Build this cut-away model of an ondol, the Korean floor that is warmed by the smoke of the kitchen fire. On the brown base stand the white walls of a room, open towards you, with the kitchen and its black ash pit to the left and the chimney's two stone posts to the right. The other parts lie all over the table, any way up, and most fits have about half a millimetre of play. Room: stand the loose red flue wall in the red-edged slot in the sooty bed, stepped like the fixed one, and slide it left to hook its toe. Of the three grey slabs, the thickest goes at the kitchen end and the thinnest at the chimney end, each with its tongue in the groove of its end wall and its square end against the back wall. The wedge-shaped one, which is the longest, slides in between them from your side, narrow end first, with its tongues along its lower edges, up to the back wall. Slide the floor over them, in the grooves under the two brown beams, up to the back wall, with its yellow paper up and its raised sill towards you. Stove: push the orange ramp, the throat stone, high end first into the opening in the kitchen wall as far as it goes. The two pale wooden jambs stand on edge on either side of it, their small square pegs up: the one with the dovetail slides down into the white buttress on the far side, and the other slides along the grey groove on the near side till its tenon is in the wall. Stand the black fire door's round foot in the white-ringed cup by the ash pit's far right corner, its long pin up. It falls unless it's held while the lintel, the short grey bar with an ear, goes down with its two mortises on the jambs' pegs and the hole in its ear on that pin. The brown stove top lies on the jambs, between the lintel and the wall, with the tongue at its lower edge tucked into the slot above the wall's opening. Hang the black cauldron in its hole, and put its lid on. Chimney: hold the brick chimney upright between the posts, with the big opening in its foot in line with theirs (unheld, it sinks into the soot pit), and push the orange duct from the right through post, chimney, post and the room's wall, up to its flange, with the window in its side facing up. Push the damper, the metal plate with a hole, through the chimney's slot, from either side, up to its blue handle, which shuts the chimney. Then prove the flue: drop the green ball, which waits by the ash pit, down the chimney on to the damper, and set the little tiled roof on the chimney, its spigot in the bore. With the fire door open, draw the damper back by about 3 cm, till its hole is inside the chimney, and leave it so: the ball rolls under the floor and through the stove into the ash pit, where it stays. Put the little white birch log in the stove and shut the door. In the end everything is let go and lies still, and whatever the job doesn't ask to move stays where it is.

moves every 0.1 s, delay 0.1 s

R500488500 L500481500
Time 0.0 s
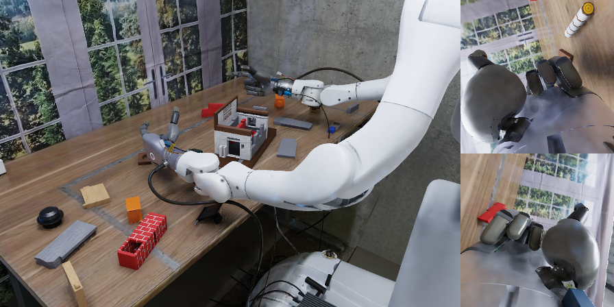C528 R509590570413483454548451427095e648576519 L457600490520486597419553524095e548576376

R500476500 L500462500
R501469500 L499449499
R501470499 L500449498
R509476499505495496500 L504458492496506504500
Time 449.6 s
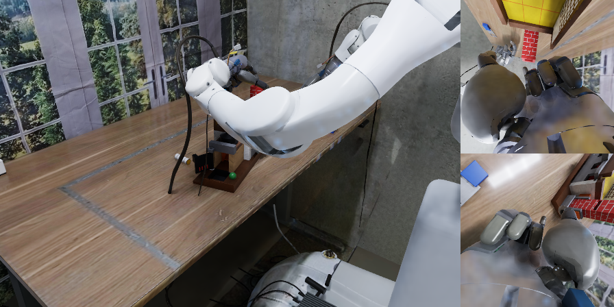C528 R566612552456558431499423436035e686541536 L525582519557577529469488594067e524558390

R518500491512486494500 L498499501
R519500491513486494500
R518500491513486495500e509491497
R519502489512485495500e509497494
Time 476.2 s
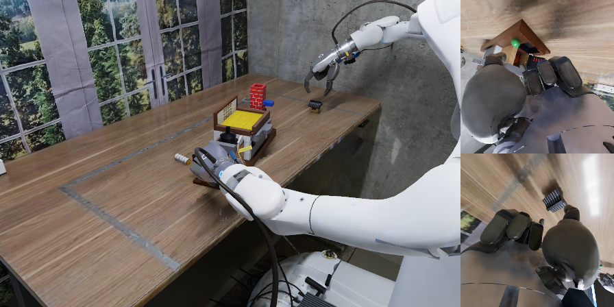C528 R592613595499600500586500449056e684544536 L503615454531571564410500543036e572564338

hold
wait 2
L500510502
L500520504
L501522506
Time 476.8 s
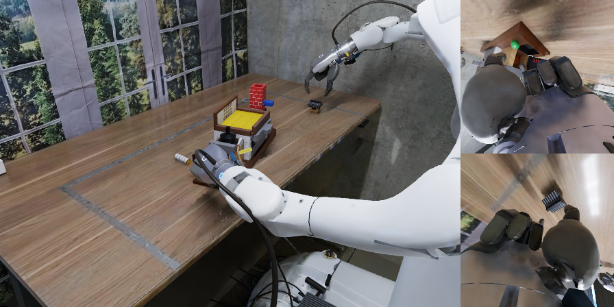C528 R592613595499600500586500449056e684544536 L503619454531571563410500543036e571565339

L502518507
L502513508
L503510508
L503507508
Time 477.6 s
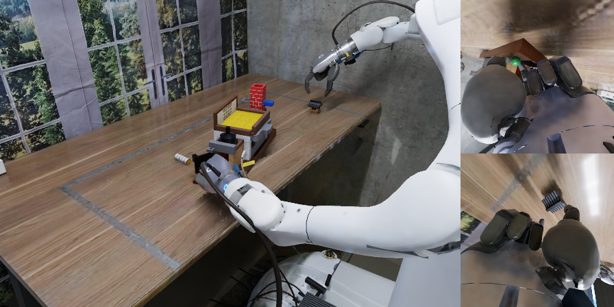C528 R593613595499600500586500449056e684544536 L505626459531570564410500544017e571569344

L498502499500499500494
L498502499500499500494
L498499498
L498496498
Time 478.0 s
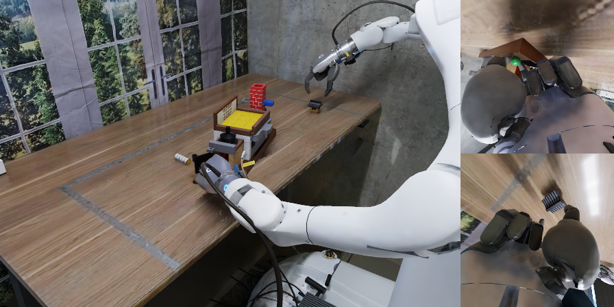C528 R593613595499600500586500449056e684544536 L505626459531570564410500543017e571569344

L498488497
L498481496
L497472495
L497467494
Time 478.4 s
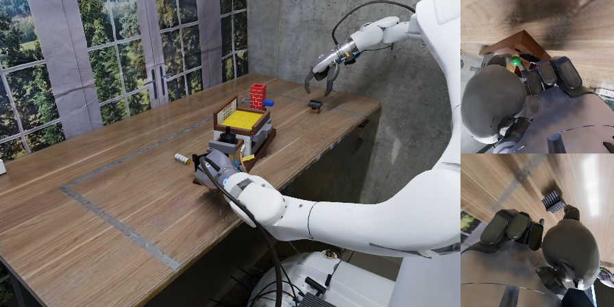C528 R593613595499600500586500449056e684544536 L505620458531570564410501543017e572567341

L498478496
L499492497
hold
hold
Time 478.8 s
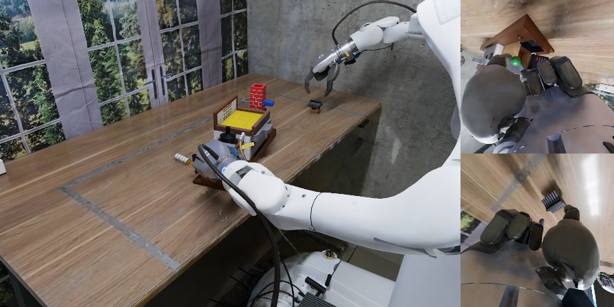C528 R593613595499600500586500449056e684544536 L504615457531570564410500543017e572565339

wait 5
R500512500
R500523501500499500500
R499525500
R497520500
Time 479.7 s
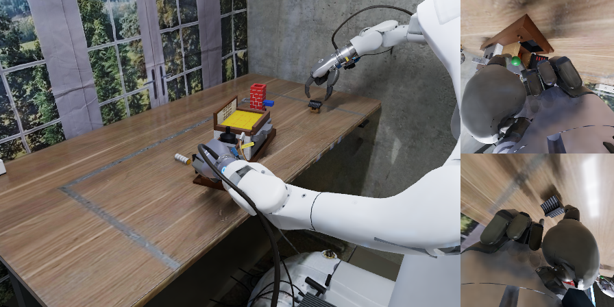C528 R593620596500600500586500450056e682546537 L504615457530570564410500543017e572565339

R497514500
R498512499
R498506500500500501471
R498502500500500501471
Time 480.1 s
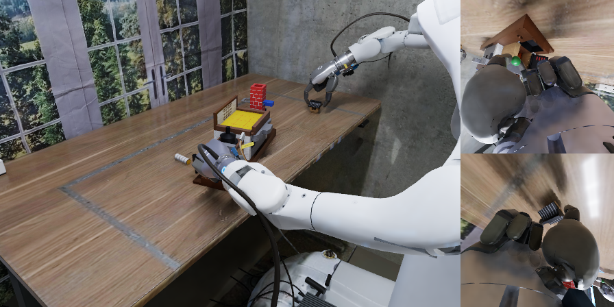C528 R593625595500600500586500450044e680548537 L504615457530570564410500543017e572565339

R498500500500500501488
R498500500500500500488
R499500500500500500488
R499497500
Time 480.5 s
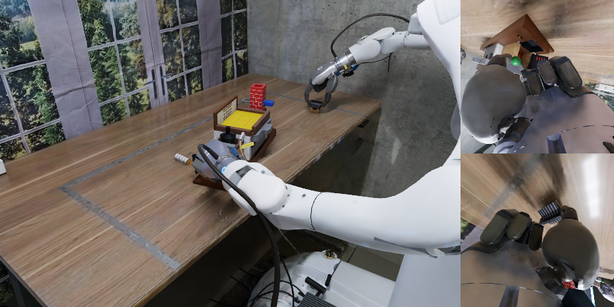C528 R593625596499600500586501450044e680548537 L504615457530570564410500543017e572565339

R499494500
R499486500
R499481501
R499473502
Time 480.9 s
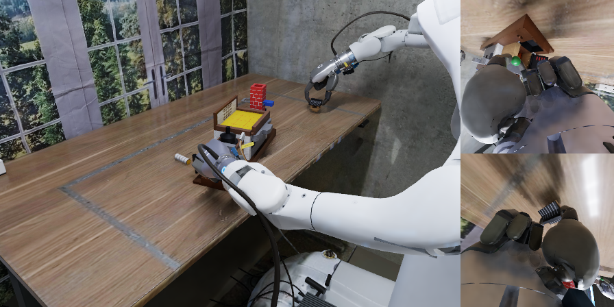C528 R593621595499600499586501450044e681546537 L504615457530570564410500543017e572565339

R500467502
R500478502
R501493502
R501501500
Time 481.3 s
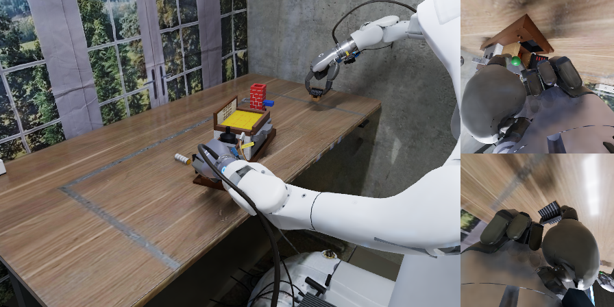C528 R593613595499600500587501450044e683543537 L504615457530570564410500543017e572565339

hold
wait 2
R492480498500499501490 L495477499500502500490
R485460494 L490454498
R473454490503498502490 L484440504500504502490
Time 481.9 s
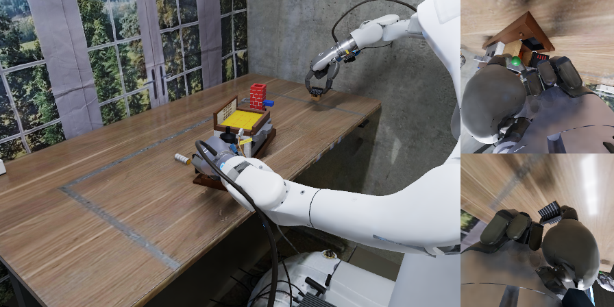C528 R590606594498600499587501450044e684542537 L502606457532570564410501544017e570563338

R466461486503498502490 L485442510500505502490
R467472483502498502490 L489453519500505502490
R471478486502498501490 L495464525501504502490
R473481486 L499470527501504501490
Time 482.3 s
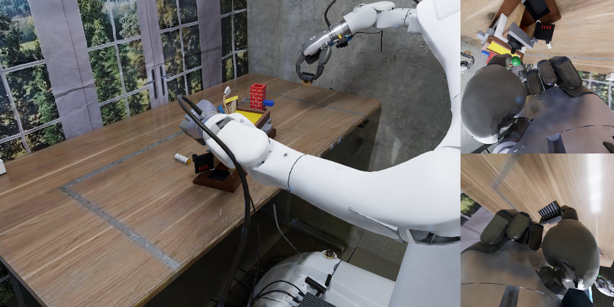C528 R578594589497600502588504452044e684540538 L499588462536570561413501550017e563560337

R481486491e493505502 L501480519
R480487491501499502490e492507502 L503483522
R475486489501499502490 L507485529500502500490
R471482486502498502490 L510481535501504500490
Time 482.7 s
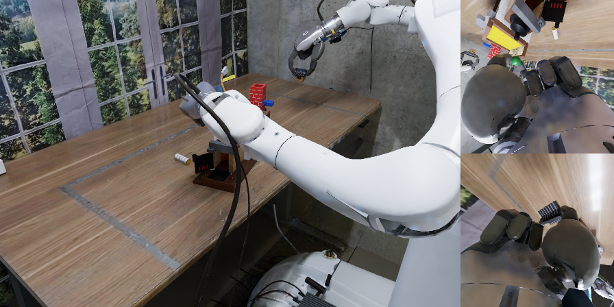C528 R569589585496600503588505453044e681541540 L500582471537570560414501552017e557560341

R480487490 L506486525501503501490
R480487489 L508489525501503501490
R476487488501499501490 L510491530
R471483484 L513488536500503500490
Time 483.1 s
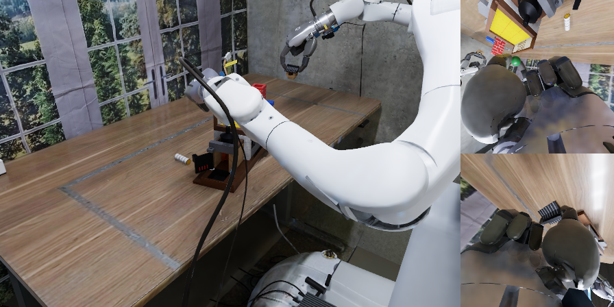C528 R561584580494600504589507454044e678541541 L502577482539570560416501554017e552562346

R480488489 L510490526
R480488487501499502490 L510491527
R477488483 L512494532501502500490
R473486479501498502490 L517492537501504500490
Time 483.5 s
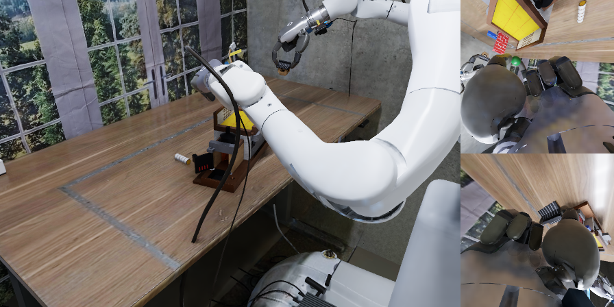C528 R553580575493600505589508454044e674541543 L507575493541570559417501556017e547565353

R480490486 L511493526
R482492483 L511494526e495510522
R482494478 L513496531501502501490e495512527
R478492471 L519496537501503500490
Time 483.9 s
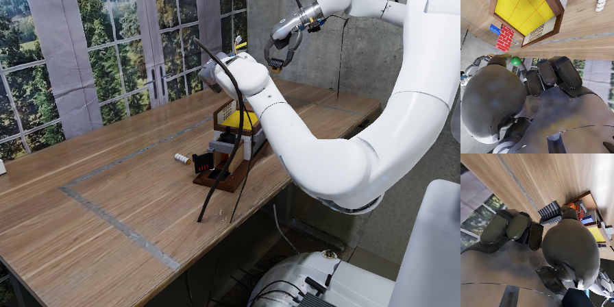C528 R545577568492600506589509455044e670543544 L511573504542570558419501558017e544568362

R485494480 L511497526
R492496491 L512499526
R498499499 L513502530501502500490
L519502536501503500490
